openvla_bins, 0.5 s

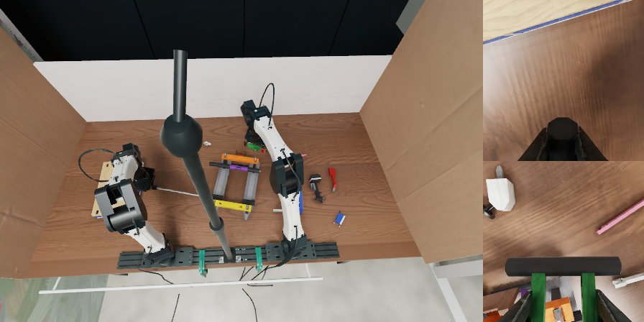R 86 -86 1033, 19 29 94, 92 28 -27, 42. L -410 114 1011, -1 49 87, 18 -85 49, 18. Camera 1010, 0 -52 -86

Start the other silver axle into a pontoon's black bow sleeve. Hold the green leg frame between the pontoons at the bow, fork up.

103 163 107 108 114 122 0 136 126 133 128 131 131 0
